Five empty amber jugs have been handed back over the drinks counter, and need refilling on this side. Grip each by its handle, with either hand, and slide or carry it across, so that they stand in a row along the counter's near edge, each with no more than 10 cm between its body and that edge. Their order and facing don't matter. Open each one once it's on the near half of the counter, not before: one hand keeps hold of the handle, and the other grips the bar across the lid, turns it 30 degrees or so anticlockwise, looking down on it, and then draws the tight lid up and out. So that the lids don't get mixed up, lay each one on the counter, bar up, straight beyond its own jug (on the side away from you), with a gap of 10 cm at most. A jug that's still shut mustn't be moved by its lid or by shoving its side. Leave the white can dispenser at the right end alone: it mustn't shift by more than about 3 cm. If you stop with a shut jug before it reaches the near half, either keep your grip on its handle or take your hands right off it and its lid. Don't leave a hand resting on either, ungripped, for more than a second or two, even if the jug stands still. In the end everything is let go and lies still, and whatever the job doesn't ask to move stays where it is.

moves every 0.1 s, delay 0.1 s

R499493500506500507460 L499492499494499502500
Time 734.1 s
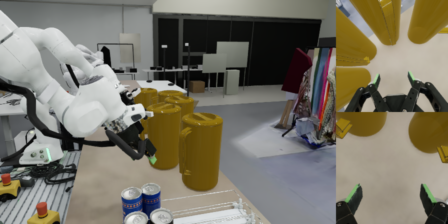C515 R483599438539588528579484441087e379485362 L460594543553585493470511405087e327486563

R499486501511500514460 L497485497488498503500
R498467499508500511460 L493464495491497502500
R497454497501501504470 L490451494497495500500
R490445490496506502480 L488437493501493500500
R489440484495510504490 L487434493500492501500
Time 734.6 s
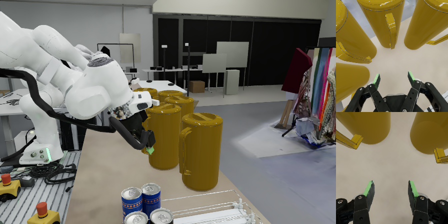C515 R482581437528590534577500436044e373486353 L457574541553584488478500402087e315488565

R488439476493514506500 L487432493500491501500
R484443473492517508500 L487433493501491500500
R482450468491519509500 L488436493501491500500
R480453466492521510500 L489437493501492500500
R481462466493521511500 L491447495501494500500
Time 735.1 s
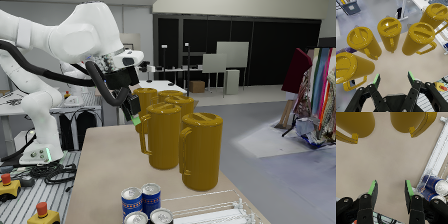C515 R472550420521597512548501413043e357490351 L450535536555584497494500400087e299492561

R482468469494519511500 L492457496500494500500
R486478475495515509500 L495475498500496501500
R489483480497512507500 L497484499
R492490488498508504500 L499494499
R495494493499505503500
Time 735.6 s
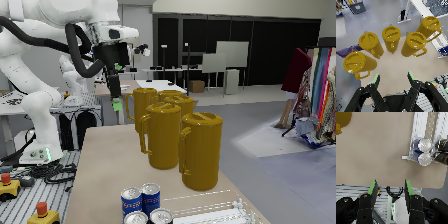C515 R466540409510600503528500404043e355490353 L448525535554584499499500400087e297493559

R498497498
hold
hold
hold
hold
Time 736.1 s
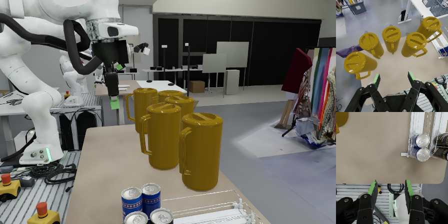C515 R466540408508600502525500403043e355490353 L448525535554584499499500400087e297493559

L498504507500499499464
L496508513500498499464
L491519529500498498467
L487526540500498497476
L484534552500497496486
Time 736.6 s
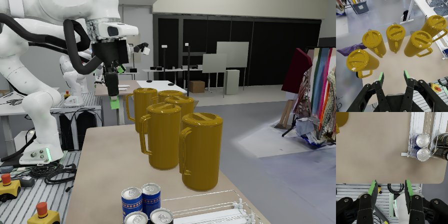C515 R466539408508600502525500403043e355490353 L445532546556583502503500400057e292496559

L483536554500497496495
L483536555500498496500
L483536555500498496500
L483535554500497496500
L484535552500497496500
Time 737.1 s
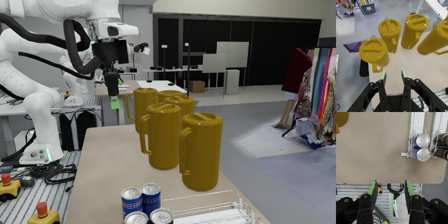C515 R466539408508600502525500403043e355490353 L435552579561579506510500401052e280503560

L487529543500498496500
L489524534500499497500
L494514520
L496509513500500499500
L499503504
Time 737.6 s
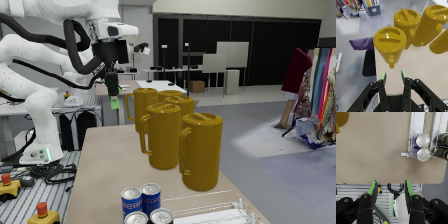C515 R466539408508600502525500403043e355490353 L431561592563577508512500401052e277506559

L499502502
hold
hold
L504507500
L507514500
L516529502
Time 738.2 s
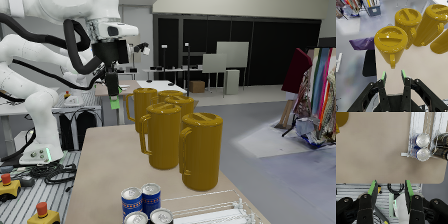C515 R466539408508600502525500403043e355490353 L432564593563577508513500401052e280503560

L522537502
L522534502
L518525501
L510513501
L507509501
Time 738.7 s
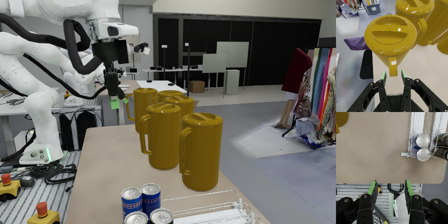C515 R466539408508600502525500403043e355490353 L441579594563577508512500401052e295494565

L504504500500500499460
L502502500500500499460
L500501499500500500460
L500501499500500500460
L500501499500500500469
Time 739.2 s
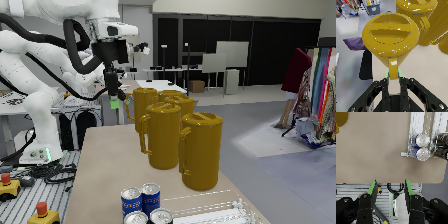C515 R466539408508600502525500403043e355490353 L442580594564577508512500401022e297493565

L500501500500500500478
L500501500500500500480
L500501500500500500480
R499500500 L501500497500496500480
L503500495500493500490
R498500500500498500500 L505499489500487500490
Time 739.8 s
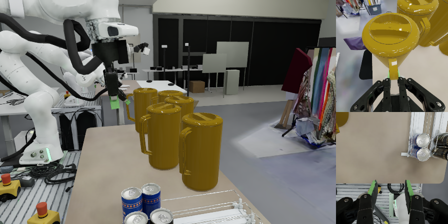C515 R465539408508600502526500403043e355490353 L443580593563577511517500402020e299493560

R497500501 L506498486500482500490
R495499502500497500500 L504498481501480500490
R493499502500496500500 L502497480501480500490
R492499502500495501500 L494496473501480500490
R492500502500495501500 L488495466501479500490
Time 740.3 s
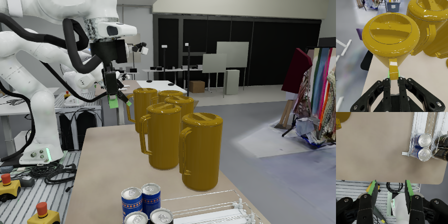C515 R463539409507600502532500405043e355490353 L444579583556577532550499413020e300495540

R492500502500494501500 L478496455501482500490
R490499502500493500500 L473497449501486500490
R488500503500492501500 L473498443500493500490
R488501504500492501500 L475499442
R488501504500491501500 L480499442499503499490
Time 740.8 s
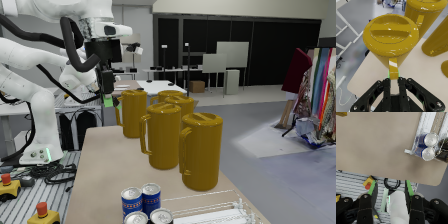C515 R458539411505600502545500411043e353491350 L431579556548577543566501425020e284508529

R487501504500490501500 L482498442499506499490
R484502504499490501500 L483499441499510500490
R485503504499489501500 L484499441500513500490
R486504504499489501500 L485499440500516500490
R487504504500490501500 L485499440500518500490
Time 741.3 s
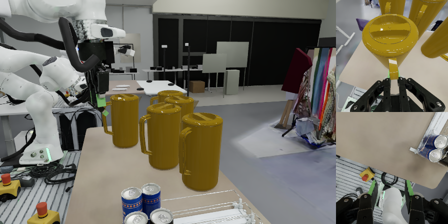C515 R451540414502600501562500422043e352492347 L422579524556576532549501413021e274512539

R487505504500491501500 L487499439499520500490
R488506503500492500500 L488500440499521500490
R489507503499493500500 L489500440499521500490
R490507503500493500500 L490500439499520500490
R492508503500493500500 L494500437499520500490
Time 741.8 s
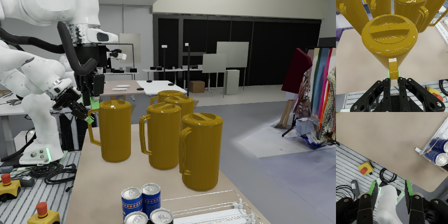C515 R445543416501600500574500432043e351493344 L415579491564576508512501401021e277507547

R493508502500494500500 L497500437499519500490
R494509502500496500500 L500499438499518501490
R495509502500496500500 L502499438500518500490
R496509501500497500500 L506500438500517500490
R496509501500498500500 L507501437500516500490
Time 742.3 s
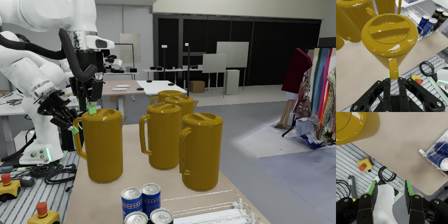C515 R442547417499600500579500439043e351494343 L414579458563577485477500403021e293498544

R498508501 L508501441500514500490
R498508501 L508501444499513500490
R499506500 L507501456500510500490
R499505500500499499500 L506501465500508500490
R499503500 L504500478500504499490
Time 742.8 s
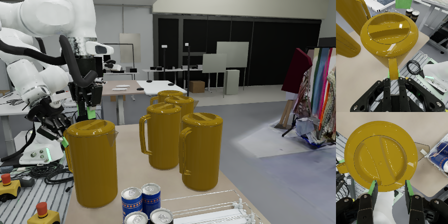C515 R441550418499600499580500440043e351494342 L418579432558577472456500410021e312492535

R500503500 L502501485500503500490
L501501493
L500500497
hold
hold
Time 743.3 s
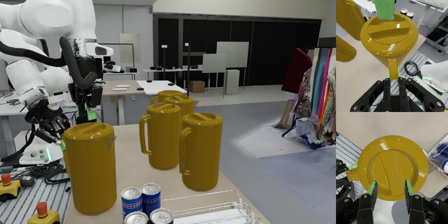C515 R441551418500600499580500440043e350494342 L419580429557577471454500411021e315492533

hold
hold
hold
hold
hold
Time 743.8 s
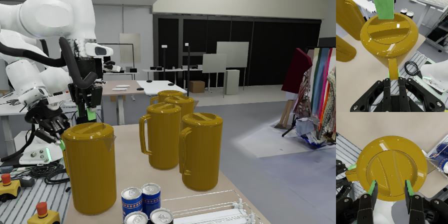C515 R441551418500600499580500440043e351494341 L419580429557577471454500411021e315492533

R500501500500496500500
R500502501500492500500
R501509501501486500500
R502514501501482500500
R502520500500488500500
R501520500500494500500
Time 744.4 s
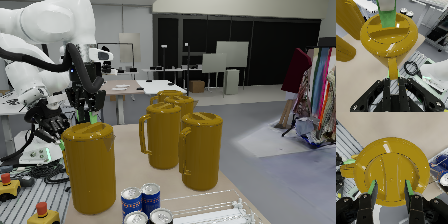C515 R442556418500600500592500460043e352494339 L418580429557577471454500411021e315492533

R501515501
R501510500
R500504500500500500460
R500502500500500500460
R500500500500500500460
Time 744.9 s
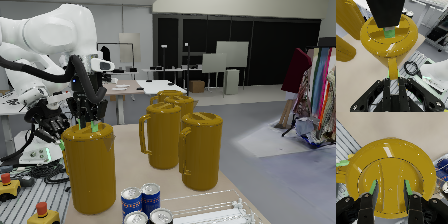C515 R442561418500600500592500462026e353494338 L419580429557577471454500411021e315492533

R500500500500500500470
R500500500500495500478
R500500500500491500478
R500500499500481500478
R501500499500473500490
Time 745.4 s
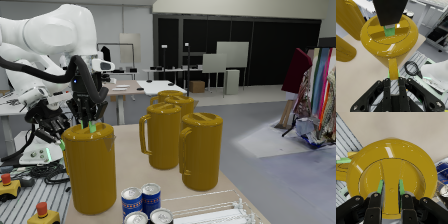C515 R442561418500600500598500478021e354494337 L419580429557577471454500411020e315492533

R500500499500474500490
R501500499500477500490
R501500499500484500490
R501500499500491501490
R501496499500496500490
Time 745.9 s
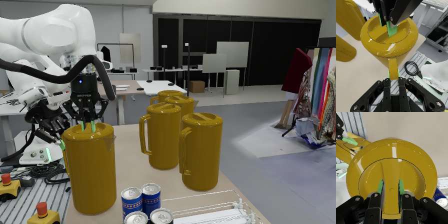C515 R442561418500600500599500514021e357495333 L419580429557577471454500411020e315492533

R501491499
R501480499
R501471500
R501471500 L499503502
R500480499
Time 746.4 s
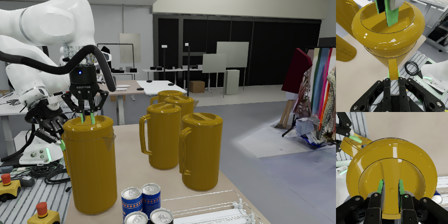C515 R442552418501600501599499515021e357495332 L418580429557577471454500411021e315492533

R500494500
R501498501
hold
hold
hold
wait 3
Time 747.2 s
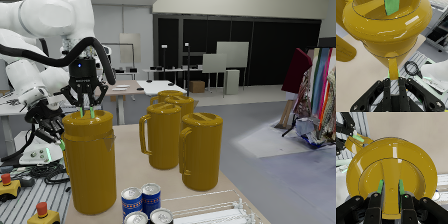C515 R442550418501600500599499515021e358494333 L419580429557577471454500411020e315492533

hold
hold
hold
R506499501 L500500499500500500532
R512498503500502500490 L500500499500500500532
R530497508500505500490 L500500500500500500531
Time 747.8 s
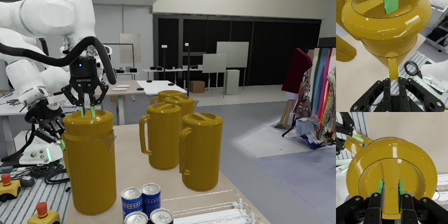C515 R446550419500600500599500513021e362492338 L419579429557577470454500411033e315492533

R543496511500507500490 L500502501500500500523
R557498514499509501490 L499498501500500500515
R562500515499511500490 L498494502500500500506
R559510515500511500490 L496484503
R552518513500511500490 L494478505
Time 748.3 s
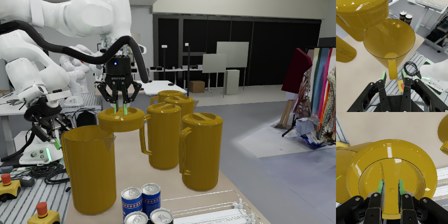C515 R475552426499600500600501494021e377486354 L418574429557576470454499411052e313492537

R540535511500510500490 L492467507
R533546511500509499490 L492461509
R520559507500507499490 L495462515501501501500
R512562504501505499490 L497468520
R504564502 L501475531502503502500
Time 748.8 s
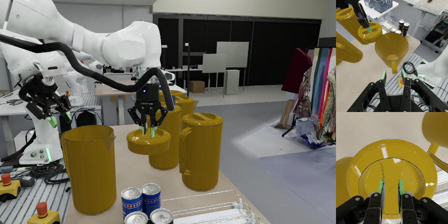C515 R487581430499600499598501481021e391485366 L416555436556577469452500412051e306491547

R502564501 L503477539502504502500
R501561501 L506481546501504502500
R501557501 L508485548501505502500
R501545501 L508490549501504502500
R500536501 L510491549501504502500
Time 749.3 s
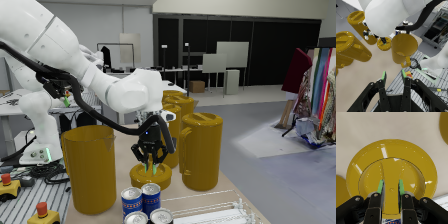C515 R488610430500600499598500481021e398487373 L421546460552579467446500416051e300492560

R501522501 L511493549501504501500
R500516500 L511493548501504501500
R500509500 L512493549501503501500
R500506500 L512493548500503501500
R500503501500500500522 L512494548500504501492
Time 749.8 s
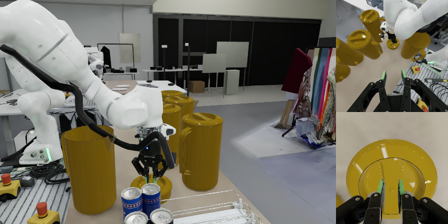C515 R488617429500600500598500481021e402488377 L428542484549580465442500419051e296494570

R500502501500500500522 L511495548500504501492
R500501501500500500522 L512495548500503500495
R499500501500500500515 L512494548500503500500
R499494501500500500505 L512495548501503500500
R499488501 L512494549501503500500
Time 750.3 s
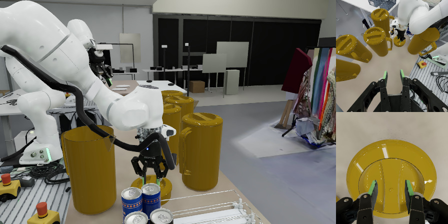C515 R488616430499600500598500481043e401488375 L436539513547580462437500423044e295496577

R499473500 L513493548500503500500
R498464499 L513494549500503500500
R498448499 L513494549500503500500
R498440499 L513494548500503500500
R496435500501501499500 L513493547500503500500
